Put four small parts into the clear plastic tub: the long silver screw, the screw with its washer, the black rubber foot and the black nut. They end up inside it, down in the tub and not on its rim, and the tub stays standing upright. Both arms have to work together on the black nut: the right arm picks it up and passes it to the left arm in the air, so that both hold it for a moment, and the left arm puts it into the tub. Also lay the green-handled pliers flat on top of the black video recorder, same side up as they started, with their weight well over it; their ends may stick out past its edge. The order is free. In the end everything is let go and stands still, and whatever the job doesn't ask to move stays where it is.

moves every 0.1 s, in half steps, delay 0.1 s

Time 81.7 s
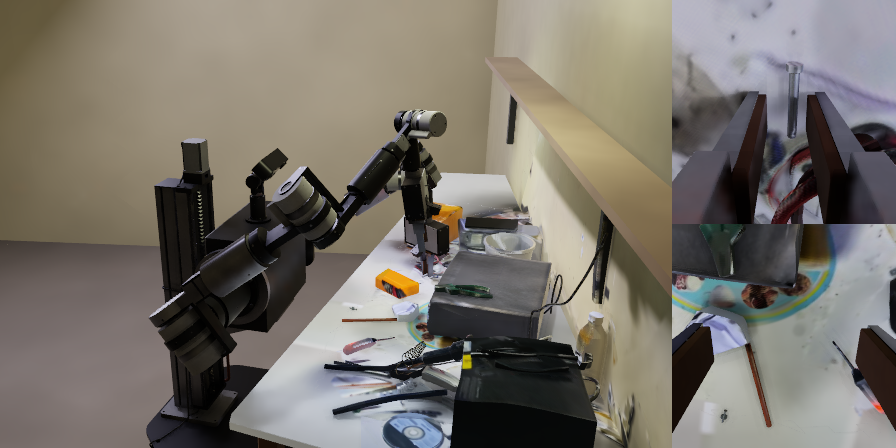C520 R548657641517598496479500402056e488625590 L564715728508600506439500579016e560642807 E501543

hold
L493500496e499498496
L483500492e497496490
L483502492e497496490
L491502496e498498494
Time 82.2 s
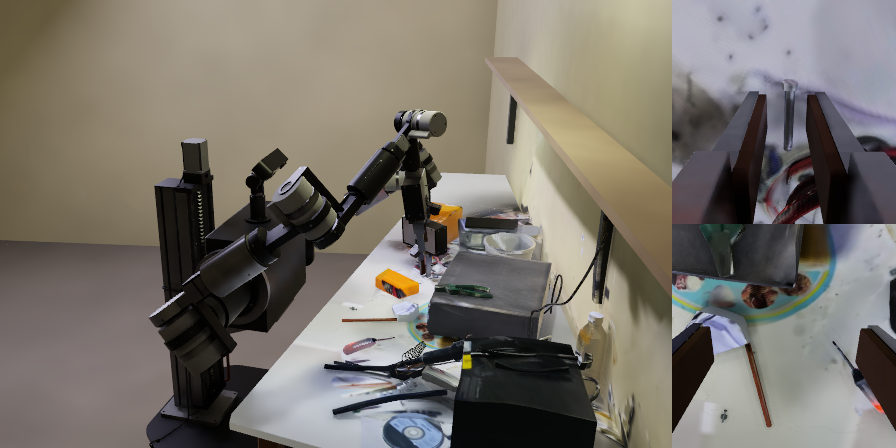C520 R548657641517598496479500402056e488625590 L562715727508600506439500579016e560642806 E501543

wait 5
L500502500
hold
L502502499
L502504499
L500504500
hold
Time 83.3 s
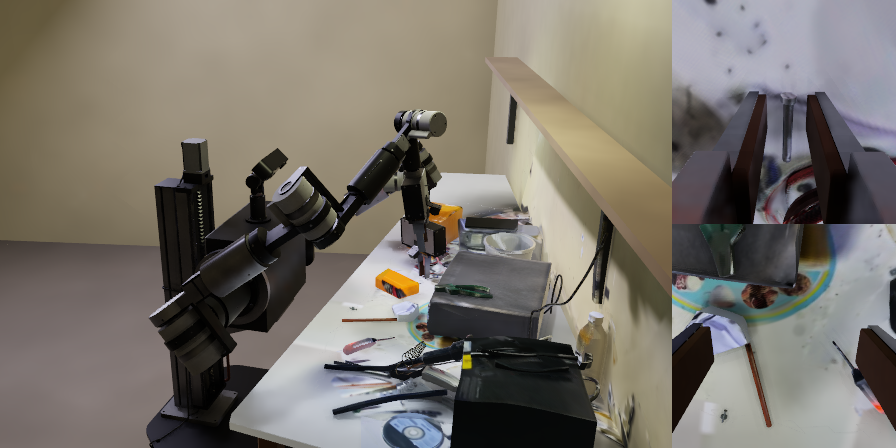C520 R548657641517598496479500402056e488625590 L562715727508600506439500579016e560641806 E501543

L500504500
L500504500
hold
L500504500
L500504500
L500500500
hold
L500500500
hold
L500500500500500500484
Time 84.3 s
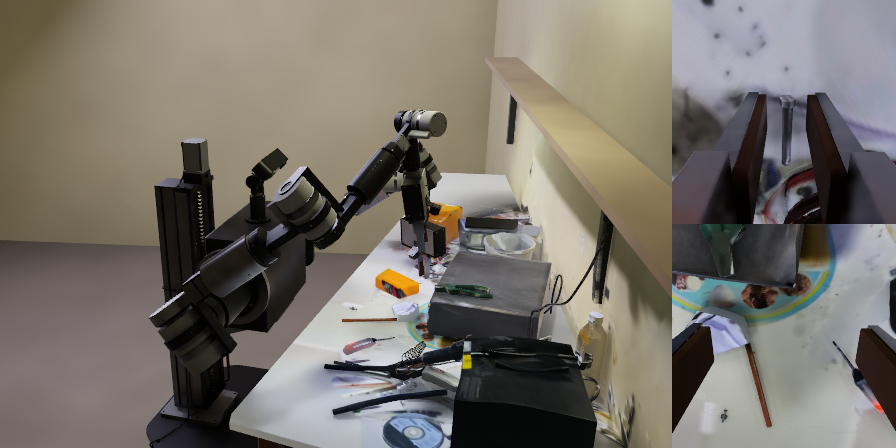C520 R548657641517598496480500402056e488625590 L562716727508600506439500579016e560642806 E501543

L500500500500500500484
hold
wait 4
L498466499
L495434495
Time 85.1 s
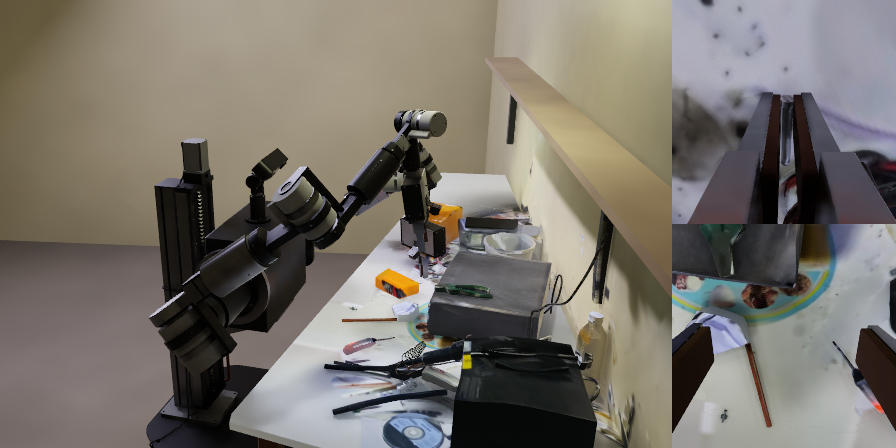C520 R548657641517598496480500402056e488625590 L562714727508600506439500579005e560641806 E501543

L516416500498500501496
L539408506497500503496
L556410510492500502496
L565414512490500501496
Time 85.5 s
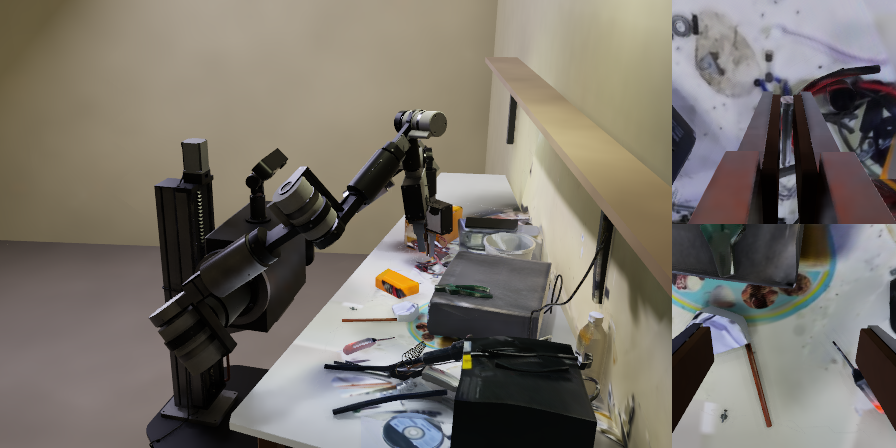C520 R548657641517598496480500402056e488625590 L567696727507600504439501579005e556635806 E501543

L568416513491502498496
L568416513490502494496
L566416514492500492496
L566416514494500493496
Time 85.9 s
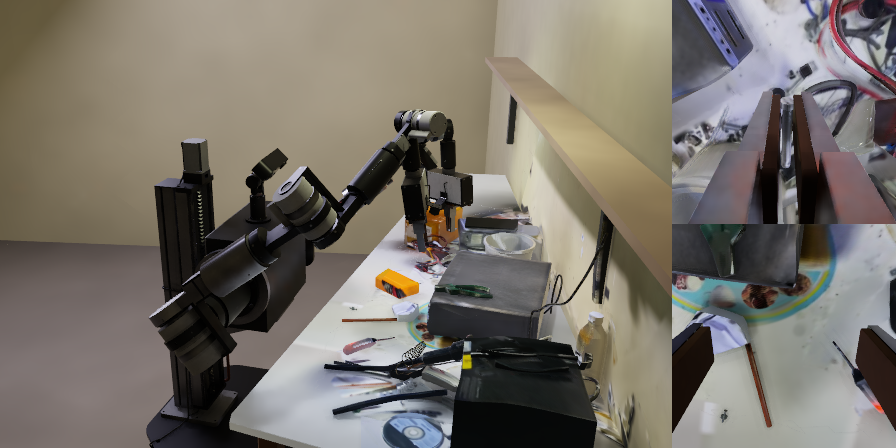C520 R548657641517598496480500402056e488625590 L582678731509600497440508580005e554632808 E501543

L537454507
L508490500
hold
hold
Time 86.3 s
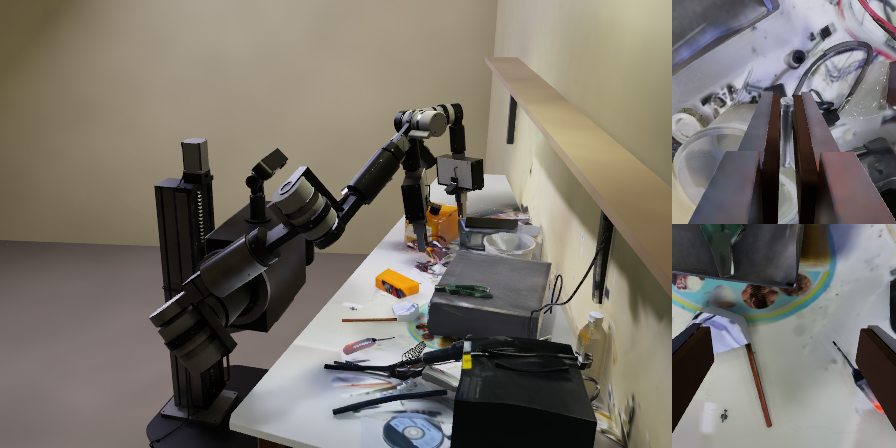C520 R548657641517598496480500402056e488625590 L588670732511599495440510580005e552630806 E501543

L521510501498488501496e501504498
L575536503493454506496e509512485
L636560516487420507496e515522469
L667568537486404504496e518528464
L656558552489412499496e516528467
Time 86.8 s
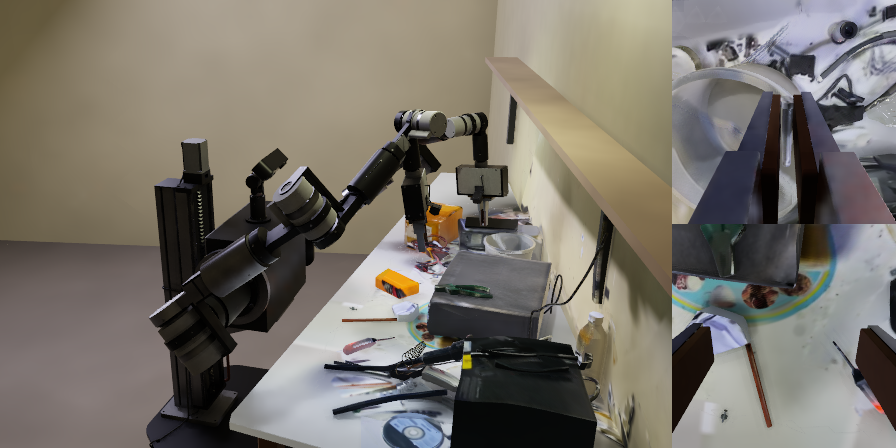C520 R548657641517598496480500402056e488625590 L610679734511599493412513546005e554632802 E501543

L604536543495444495496e510520477
L540514519498478499496e504508493
L505504505
hold
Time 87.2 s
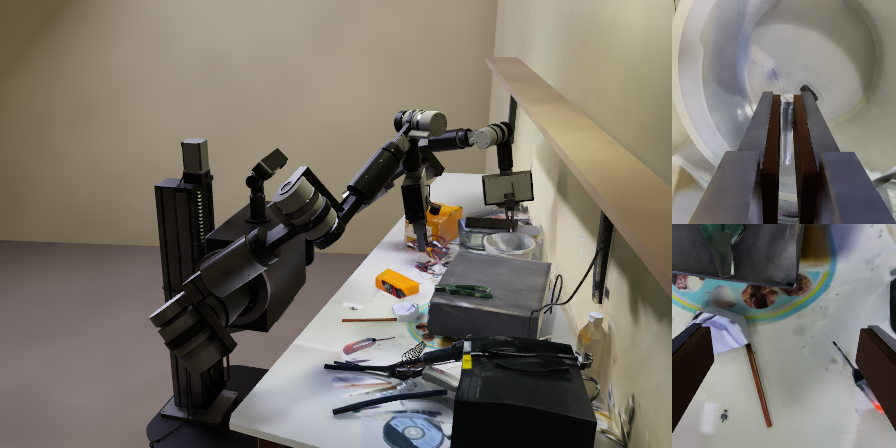C520 R548657641517598496480500402056e488625590 L627685741515599493402515513005e556636798 E501543

hold
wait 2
L508530498e508510506
L521598494e524536521
L523650492e535554532
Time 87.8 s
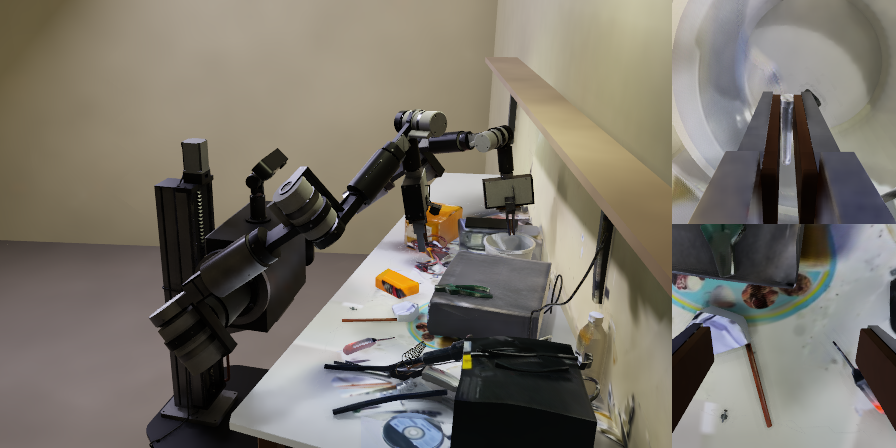C520 R548657641517598496480500402056e488625590 L629691740515599493402516513005e557638799 E501543

L511626495e527546526
L500554500e511522512
L499510502
hold
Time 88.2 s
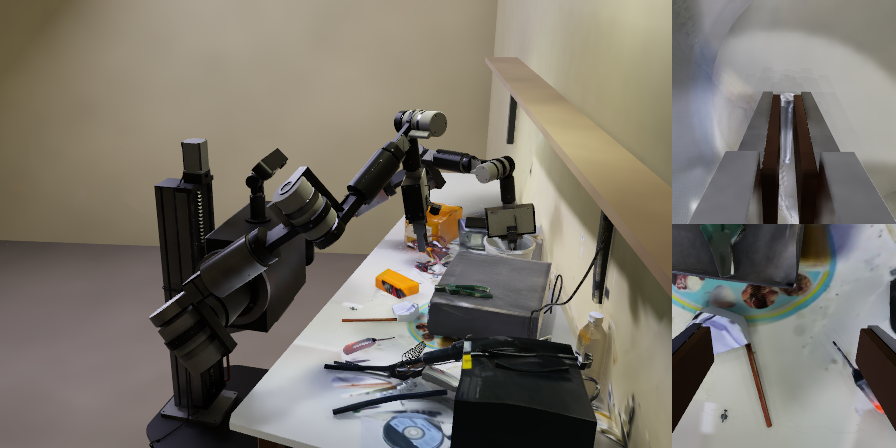C520 R548657641517598496480500402056e488625590 L631710740514599493402515513005e562645803 E501543

hold
hold
L500502500500500500522
L500502500500500500522
L500500500500500500509
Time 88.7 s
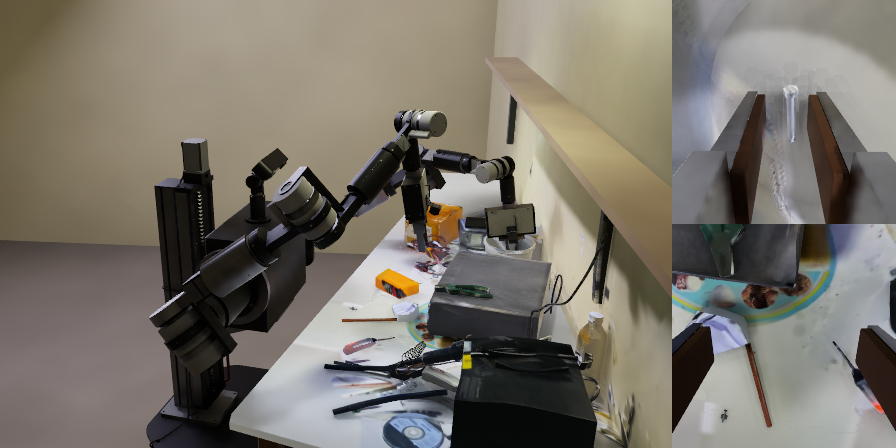C520 R548657641517598496480500402056e488625590 L631710740514599493402515513021e562645804 E501543

hold
hold
hold
L494468502
L491434504
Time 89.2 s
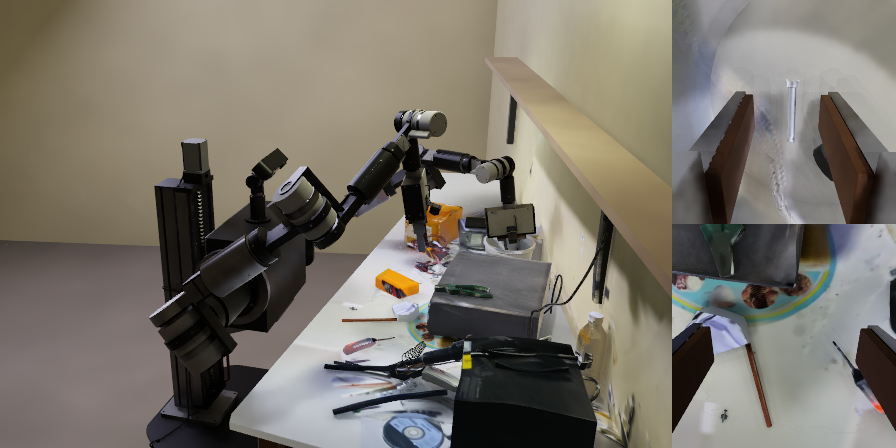C520 R548657641517598496480500402056e488625590 L631709740514599493402515513026e561644804 E501543

L471416501498496499500
L453410496494490500500
L441408495488482501500
L434410494486476502500
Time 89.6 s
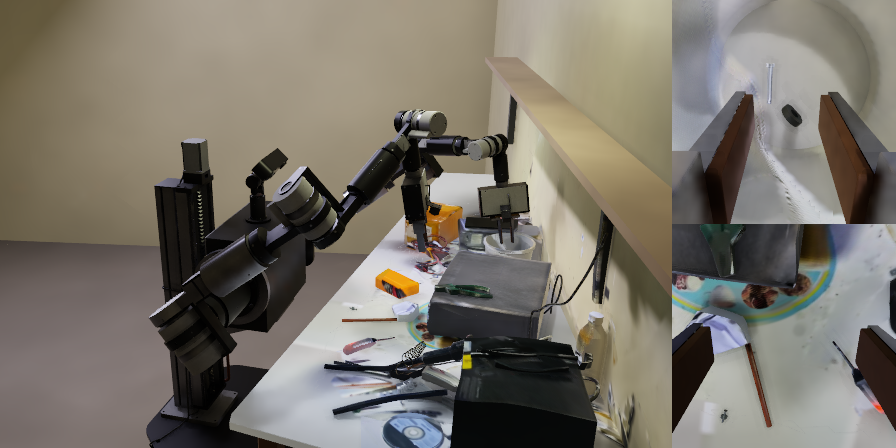C520 R548657641517598496480500402056e488625590 L623691740514599491401515506026e556636806 E501543

L433410495486478502500
L434412494486478504500
L434414494487478505500
L434414492487478505500
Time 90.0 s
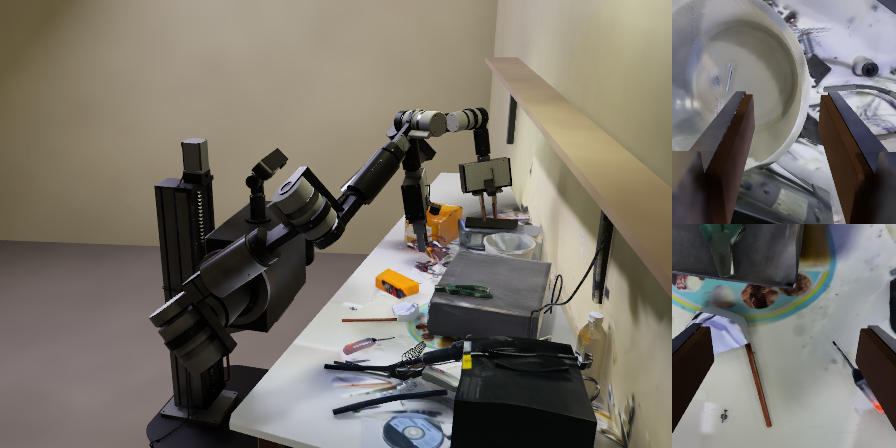C520 R548657641517598496480500402056e488625590 L609672738514598483402512487026e549626812 E501543

L464450497492486502500
L492488500
hold
hold
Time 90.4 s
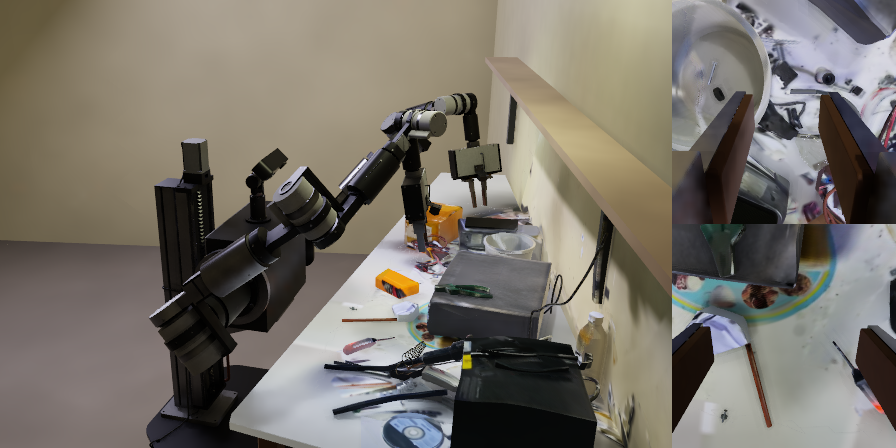C520 R548657641517598496480500402056e488625590 L602664738514597480403509478026e545621815 E501543

hold
L500512500e505506503
L496542499501498504500e519522516
L490578501502494506500e532542529
L482602501502494506500e543558545
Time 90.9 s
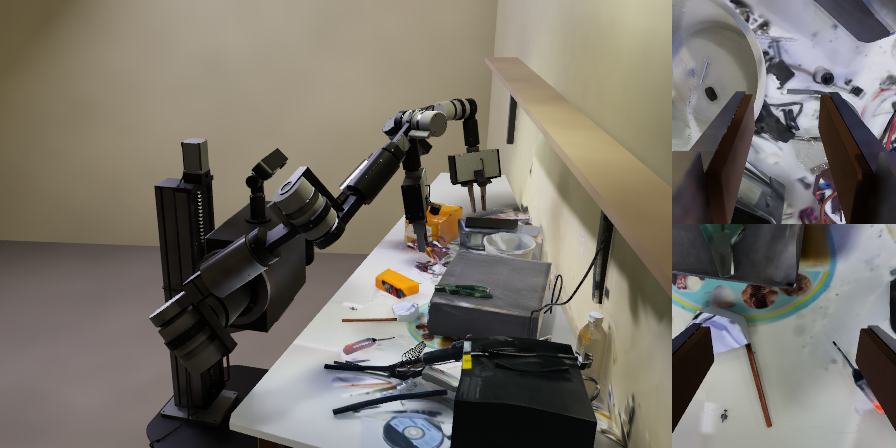C520 R548657641517598496480500402056e488625590 L601670738513597481403508476026e547625818 E501543

L471608499499494504500e544570551
L465602499496494501500e539572554
L463586499494496502500e530566552
L467564500492496502500e521554542
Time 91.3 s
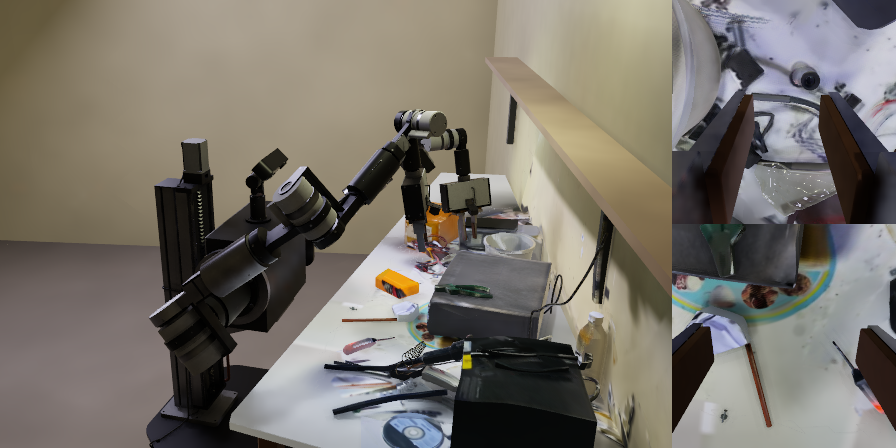C520 R548657641517598496480500402056e488625590 L595692737512597479404506471026e555638827 E501543

L477538500e513536528
L492516500e504514509
L498504501
hold
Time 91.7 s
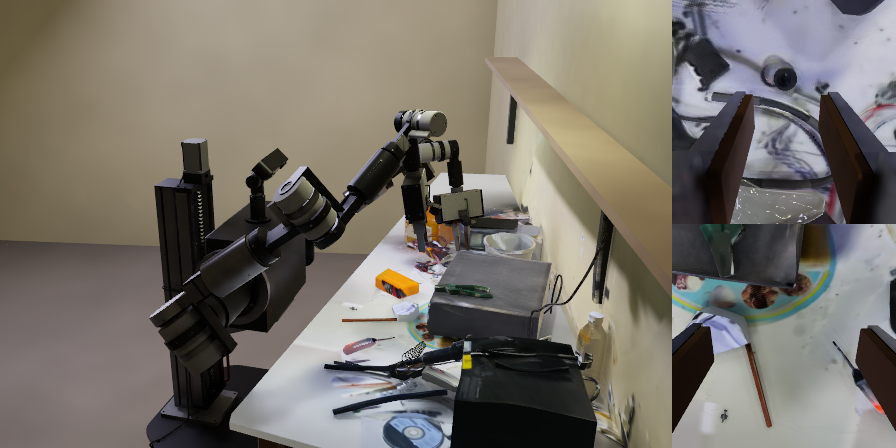C520 R548657641517598496480500402056e488625590 L592698737512597477405504470026e558645832 E501543

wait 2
L506534490e508514498
L516596475e522542490
L512608476e526548489
L502556491e512524497
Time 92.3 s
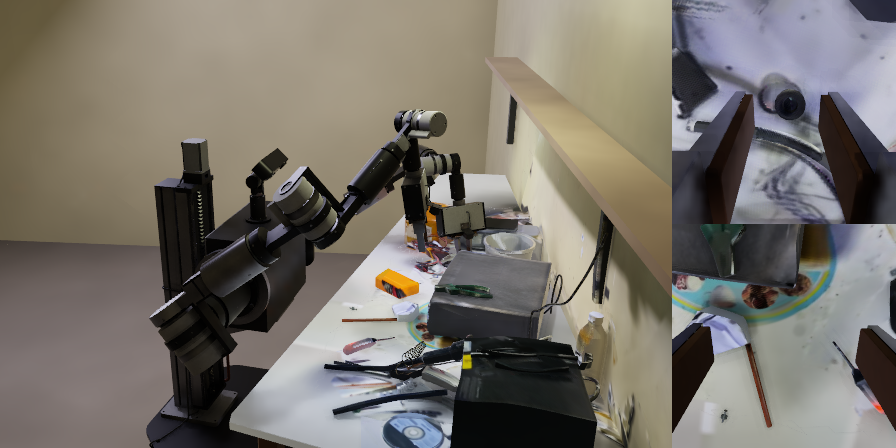C520 R548657641517598496480500402056e488625590 L594710734512596477405505470026e560649831 E501543

L499514498
hold
hold
hold
L500500500499500498474
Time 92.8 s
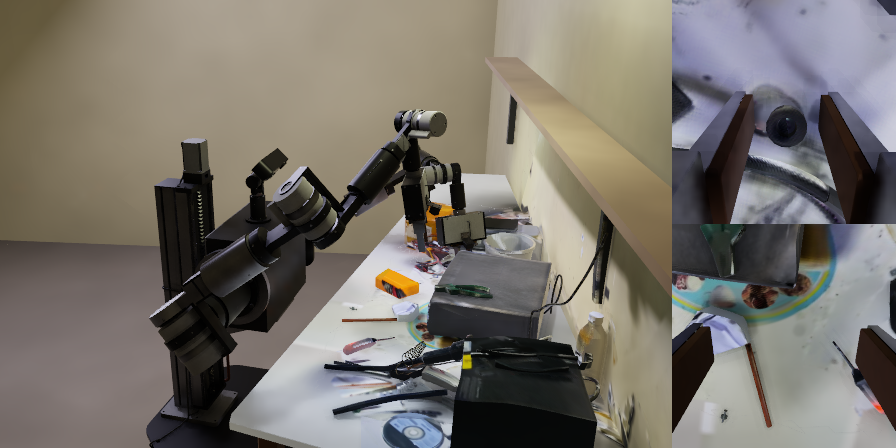C520 R548657641517598496480500402056e488625590 L594715733512597477405504470026e562651830 E501543

L500500500499500498474
L501500502500500500486
L500500500500500500486
L500500500500500500486
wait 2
L496470507
L491440515
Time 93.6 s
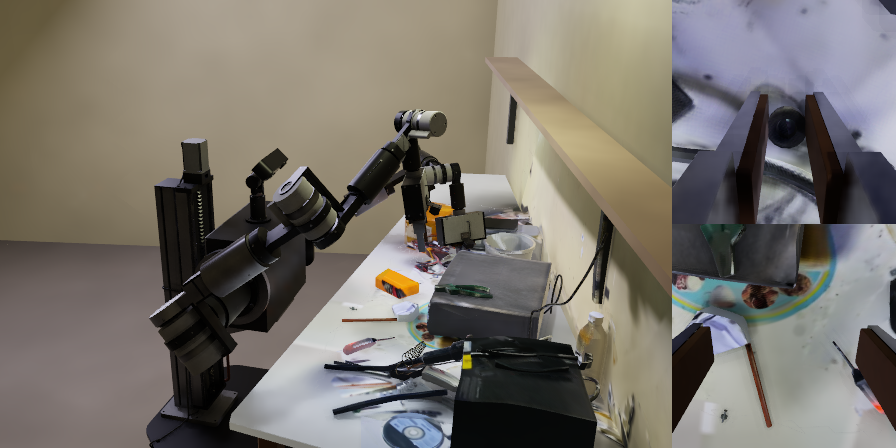C520 R548657641517598496480500402056e488625590 L593714734512597477405505470014e561650831 E501543

L493412512500496500490
L494394510501490502490
L497388503502480506490
L499390498502472508490
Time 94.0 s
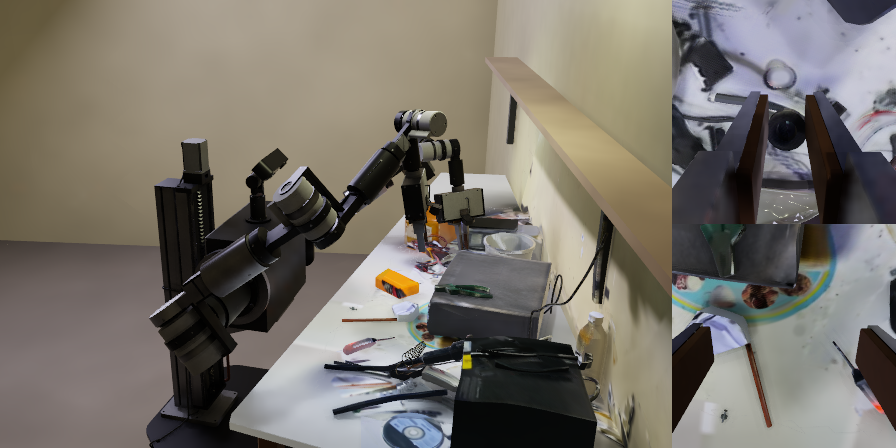C520 R548657641517598496480500402056e488625590 L592694737512597479407503464014e557642830 E501543

L501438498501484504490
L501484498
hold
hold
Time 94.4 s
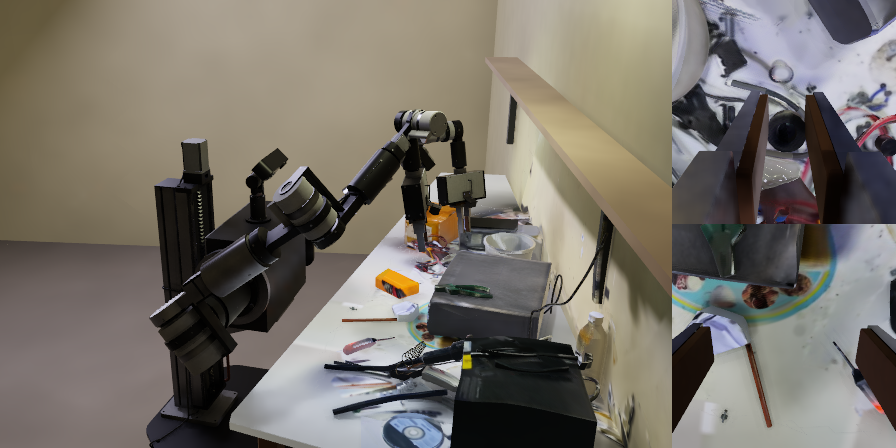C520 R548657641517598496480500402056e488625590 L592684736511597480411501455014e554635824 E501543

L508502500500494500490e501500496
L533506502501478504490e503496479
L565510504503458510490e504494458
L585510509503442512490e505494441
L595508515504434507490e505496433
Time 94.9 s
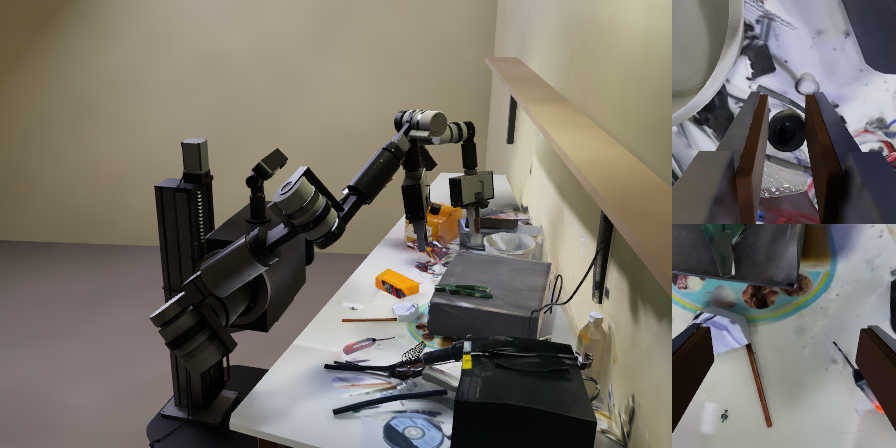C520 R548657641517598496480500402056e488625590 L602685737511598484424498435014e555634819 E501543

L594504519503434505490e503498431
L582500522502440501490e502500435
L565496518502452500490e500500451
L538496513502470500490e500502467
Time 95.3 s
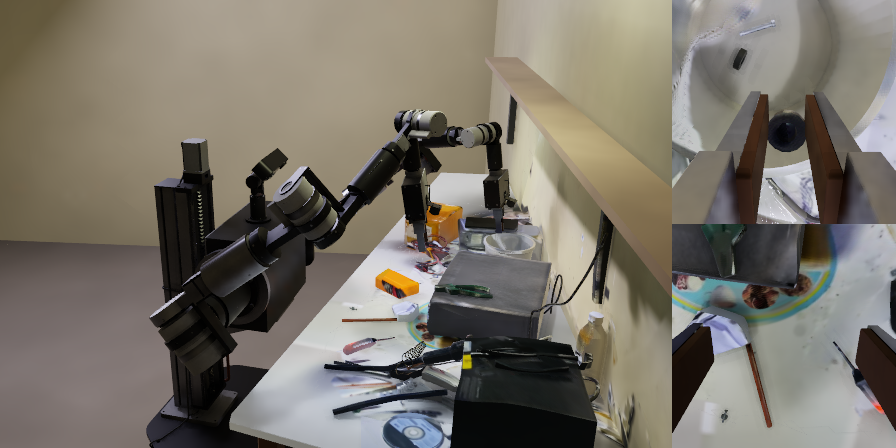C520 R548657641517598496480500402056e488625590 L621685742514599492461498408014e555634806 E501543

L514500505500488500490e499502490
hold
hold
hold
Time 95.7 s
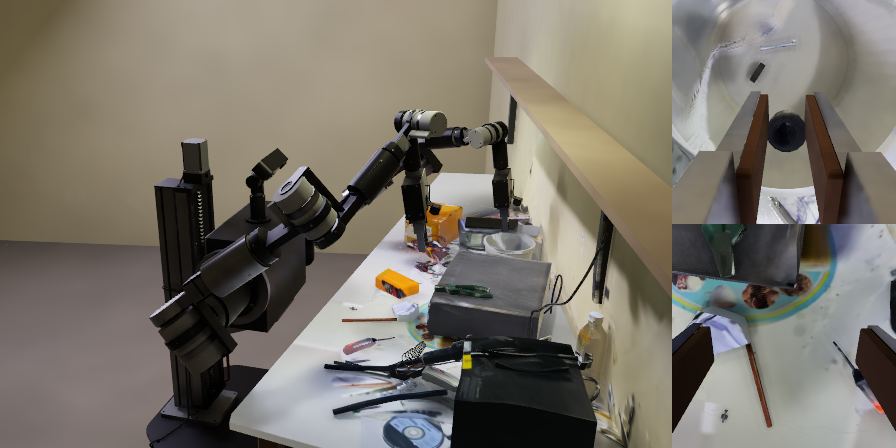C520 R548657641517598496480500402056e488625590 L624685743514599493470498405014e556635803 E501543

hold
L512552497e513518511
L524648490e534552528
L518666491e537560532
L504584499e519532516
L499518502
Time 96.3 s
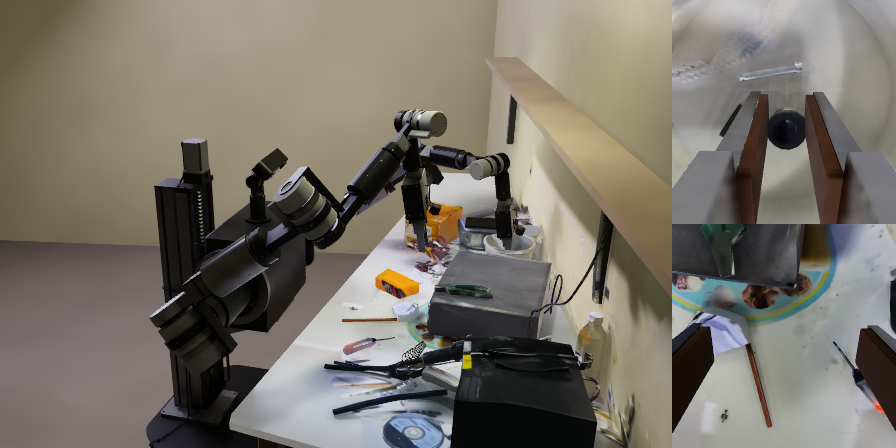C520 R548657641517598496480500402056e488625590 L628709741515599493470498405014e560642807 E501543

hold
hold
hold
L500500500500500500514
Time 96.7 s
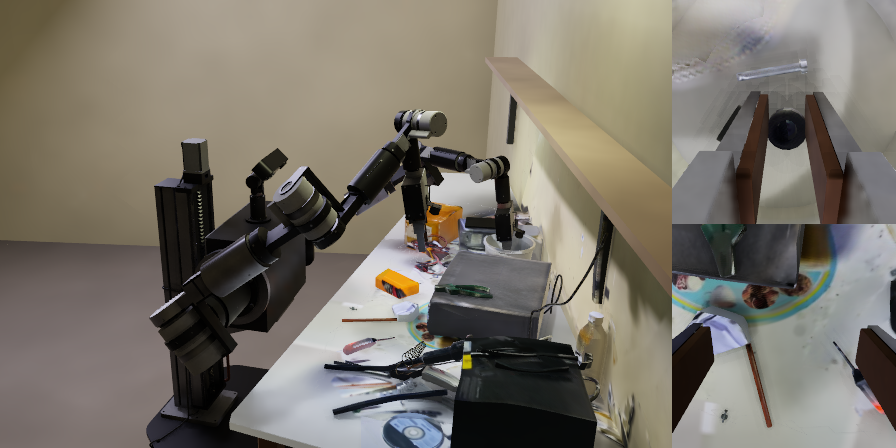C520 R548657641517598496480500402056e488625590 L628710741514599493470498405014e561643808 E501543

L500500500500500500512
L500500500500500500505
hold
hold
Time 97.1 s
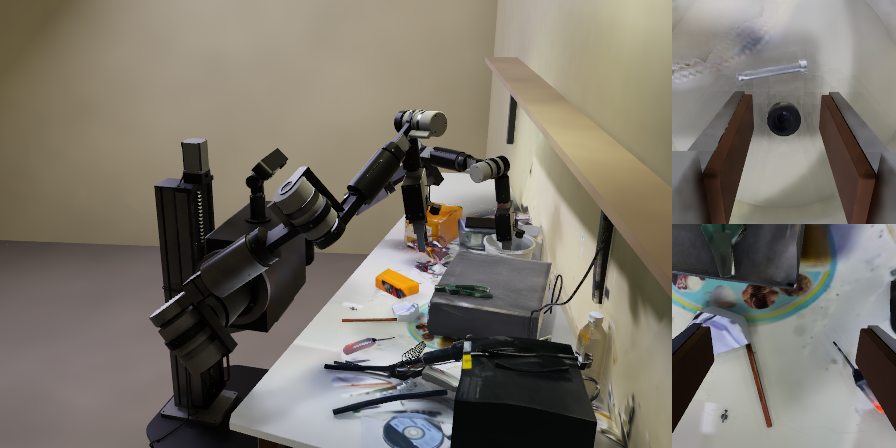C520 R548657641517598496480500402056e488625590 L628710741514599493470498405027e561643807 E501543

hold
L496470501
L490438502
L484412502
L480396501
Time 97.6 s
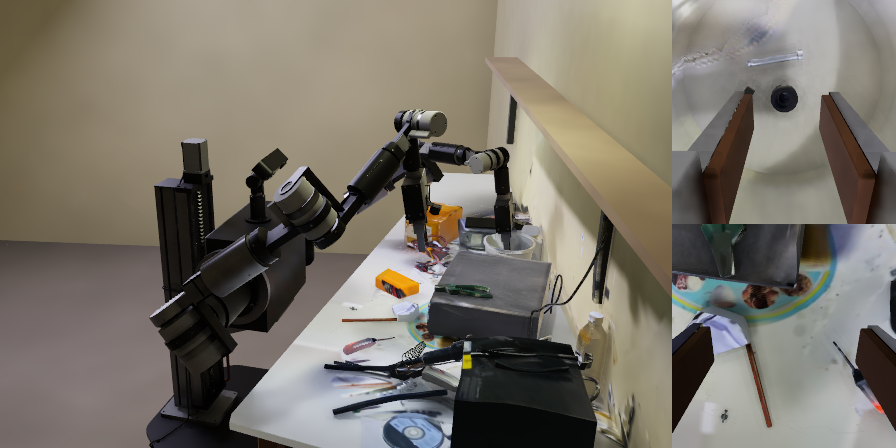C520 R548657641517598496480500402056e488625590 L626701742514599494470498405026e559639807 E501543

L463402483494512500500
L448412466485524500500
L468452481492516500500
L493488498
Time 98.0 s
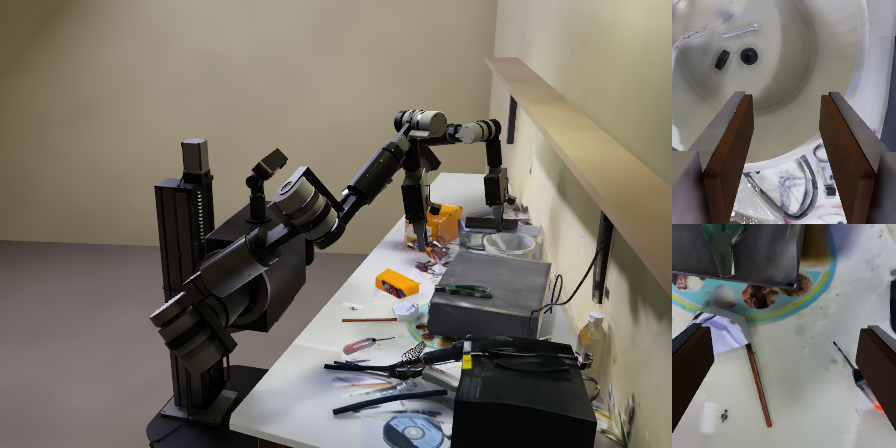C520 R548657641517598496480500402056e488625590 L618682738513598487461493408026e554632806 E501543

hold
hold
hold
L480492470498502499500e494490491
L425472391495510495500e471466458
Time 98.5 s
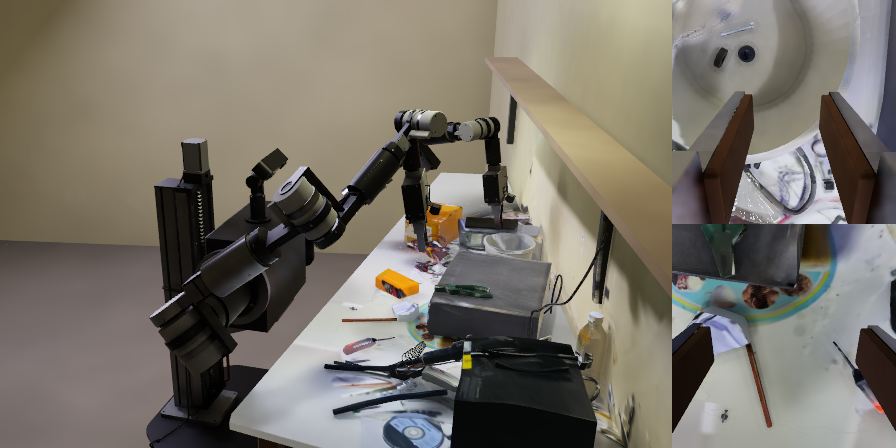C520 R548657641517598496480500402056e488625590 L617681737513598486460492409026e552630805 E501543

L344460309493520496500e441438416
L263472265495526497500e408422383
L346492364500516498500e438452427
L319520379504514501500e424456420
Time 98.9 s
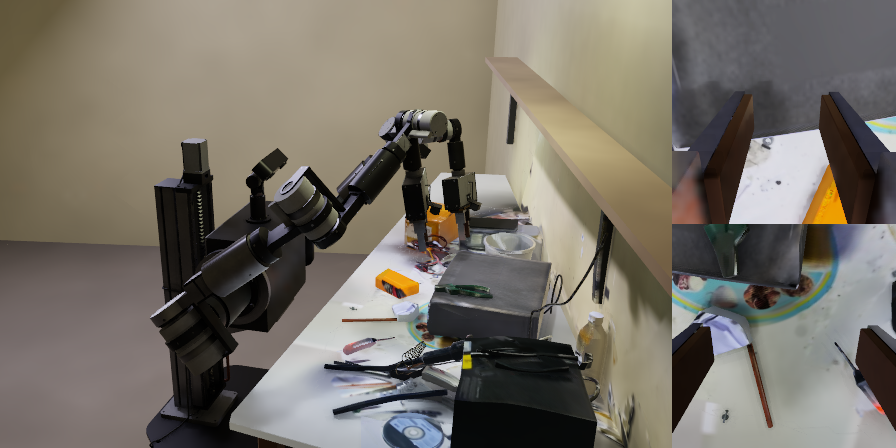C520 R548657641517598496480500402056e489625590 L583675700513597480448489415026e539619789 E501543

L214562344507514504500e376446381
L315550413509510502500e415466425
L333572452513506503500e416480429
L278616456518500506500e383482408
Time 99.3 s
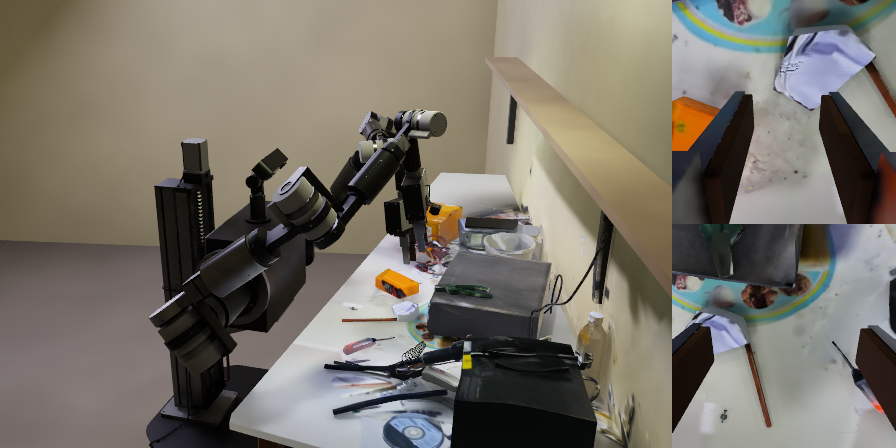C520 R548657641517598496480500402056e488625590 L539686676509598484442492419026e522611771 E501543

L308622485521498503500e390492417
L393580503515498500500e433500449
L464532503e475502482
L494506502
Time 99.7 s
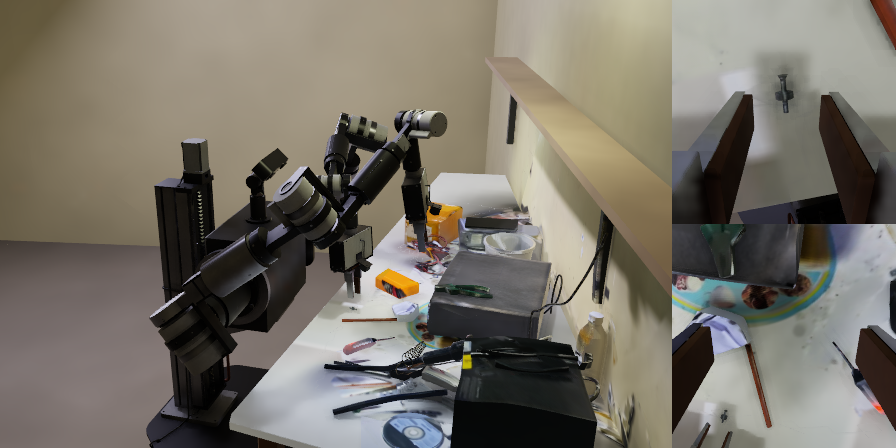C520 R548657641517598496480500402056e488625590 L508705673506600495443500418026e504610758 E501543

hold
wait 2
L502520499500492500500e509508496
L506560500500482500500e529522486
L503568503500484500500e533526485
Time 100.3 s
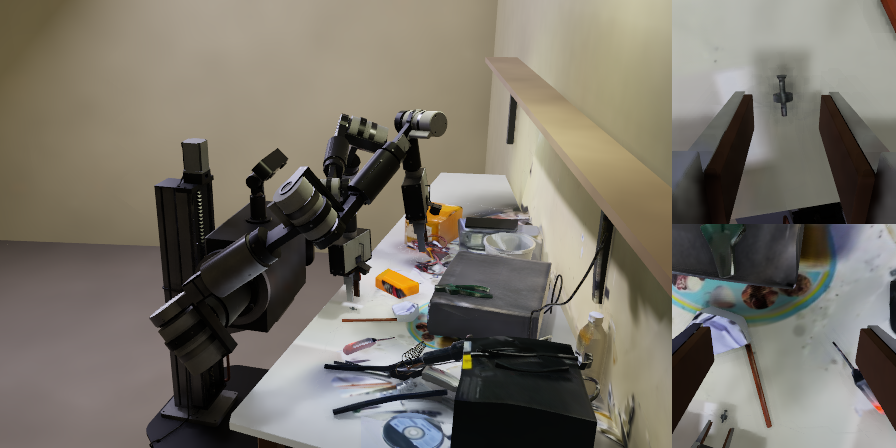C520 R548657641517598496480500402056e488625590 L508709673507600495447500415026e505610757 E501543

L499534502500494500500e516514492
L498506501
hold
hold
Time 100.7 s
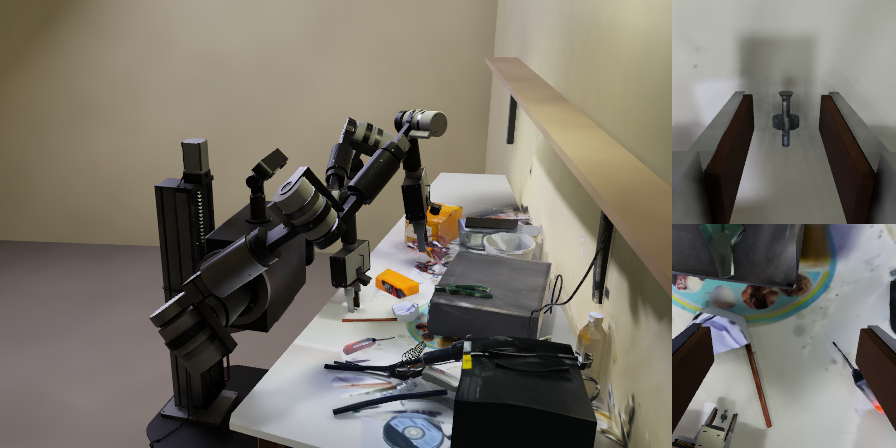C520 R548657641517598496480500402056e488625590 L508715673507600496451500413026e508613755 E501543

hold
L500500500500500500474
L500500500500500500474
L500500500500500500492
L500500500500500500491
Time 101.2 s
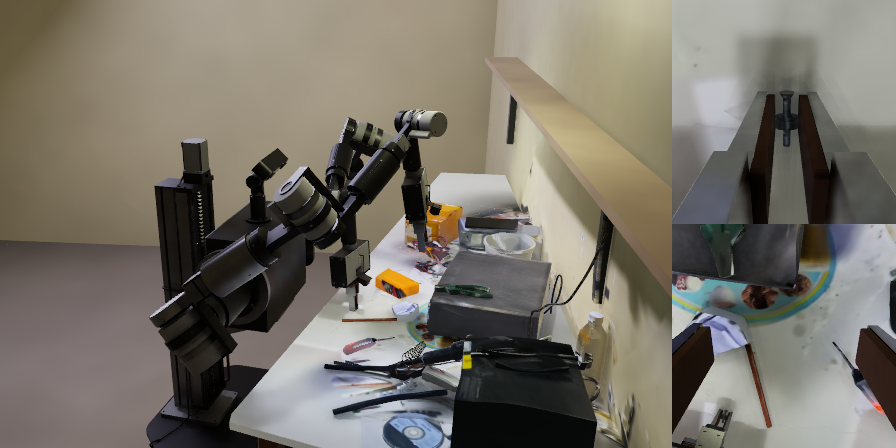C520 R548657641517598496480500402056e488625590 L508715673507600496451500413009e509613756 E501543

L500500500500500500492
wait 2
L510472508
L520444513498496501492
L540428521489486497492e540484558
L555420529484478494492e545480579
L532454519489486499491
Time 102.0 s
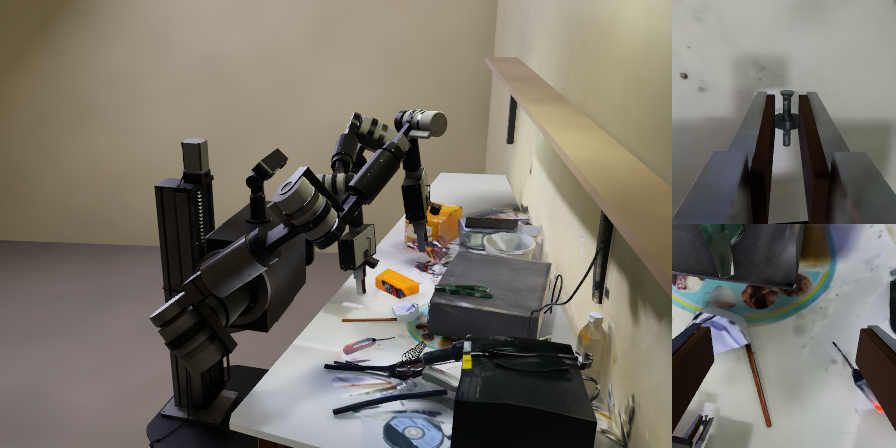C520 R548657641517598496480500402056e488625590 L514703677510599491458496409009e513610763 E501543

L507488504
hold
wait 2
L531488498500498500491e509504504
L614456502494488500492e537510524
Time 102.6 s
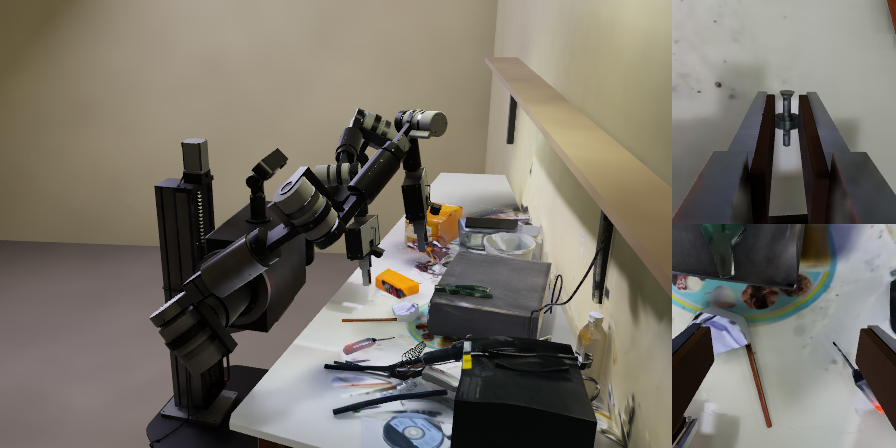C520 R548657641517598496480500402056e488625590 L518699679510599489462494408009e517609770 E501543

L717428525489478499491e569518550
L796420576489468499491e592530567
L835438645494458500491e602544581
L693474601498474501491e560528549
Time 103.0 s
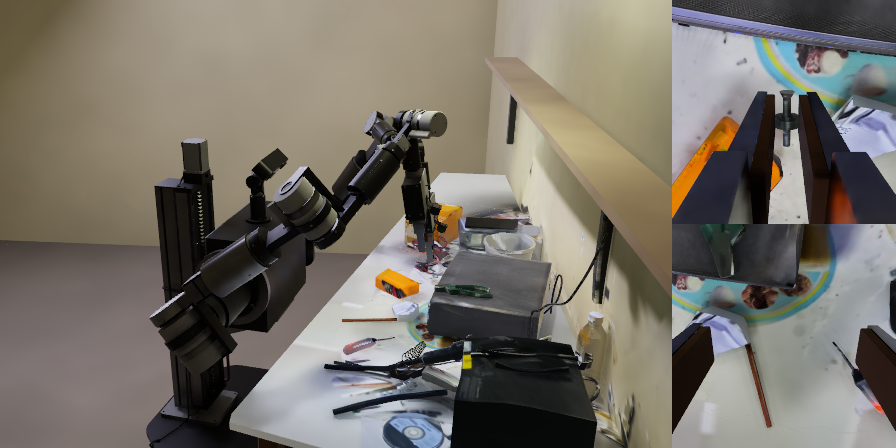C520 R548657641517598496480500402056e488625590 L569684691514598485480488403009e530614780 E501543

L674496631501476502491e556534550
L730506712505466503491e574548570
L697522720507466504491e566550566
L607522644505480505491e539534539
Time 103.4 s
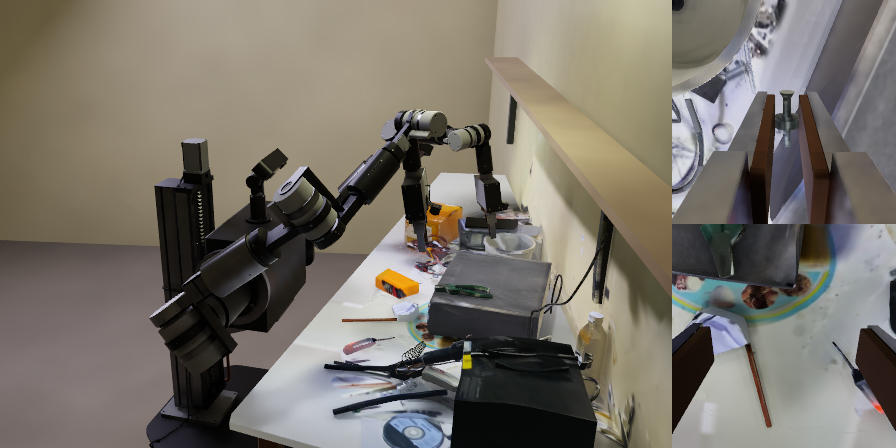C520 R548657641517598496480500402056e488625590 L614683727516598491502491400009e544622792 E501543

L537512555500492502491e514514515
L507504511
hold
hold
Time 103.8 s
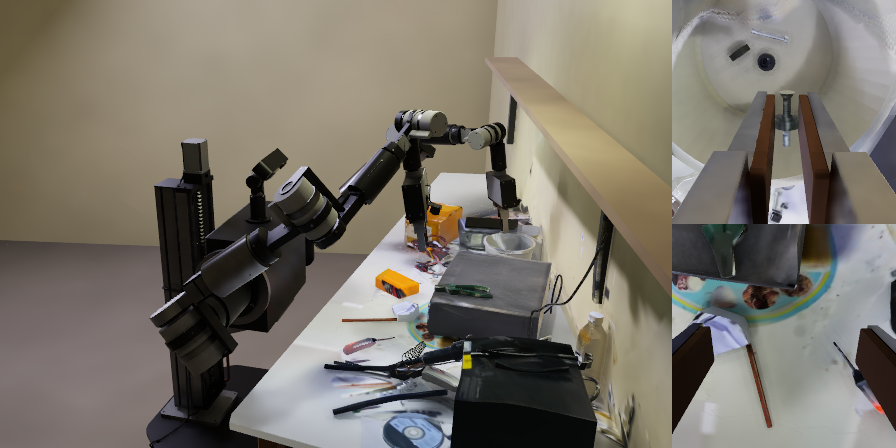C520 R548657641517598496480500402056e488625590 L623685740515599493509492401009e548625797 E501543

hold
L508530498e508510498
L521600493e524528506
L521648493e535542514
L507624496e528534511
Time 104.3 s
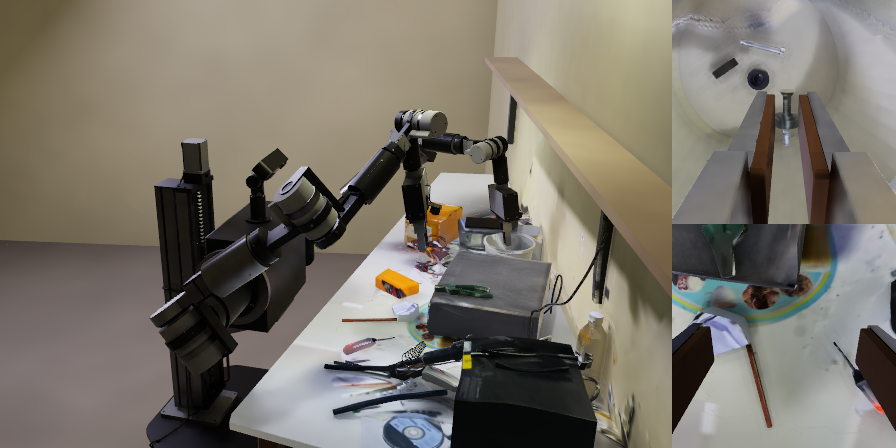C520 R548657641517598496480500402056e488625590 L626699738516599493509491401009e551628798 E501543

L500554500e513516503
L499510502
hold
hold
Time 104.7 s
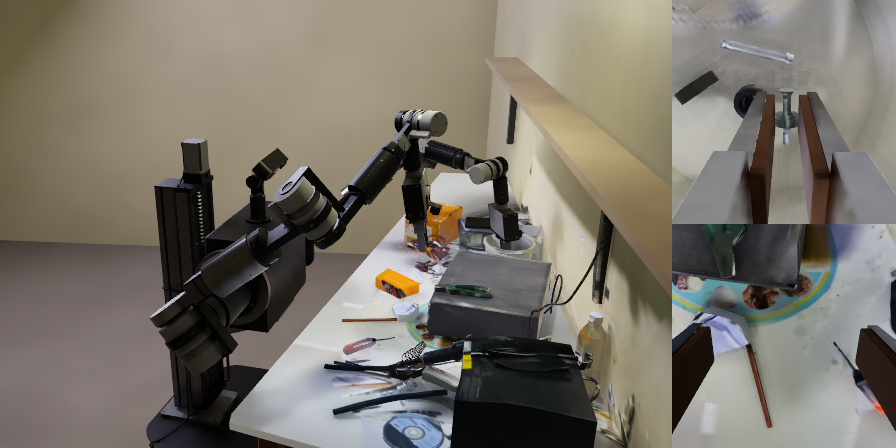C520 R548657641517598496480500402056e488625590 L626710738515599493509492401009e553631800 E501543

hold
L500500500500500500521
L500500500500500500521
L500500500500500500510
hold
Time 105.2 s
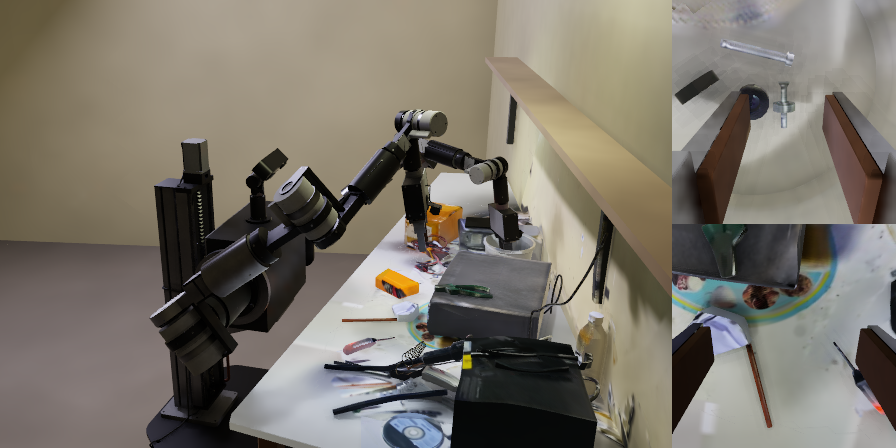C520 R548657641517598496480500402056e488625590 L626710738515599493509492401029e553631800 E501543

hold
hold
L496470501
L490438502
L486412503
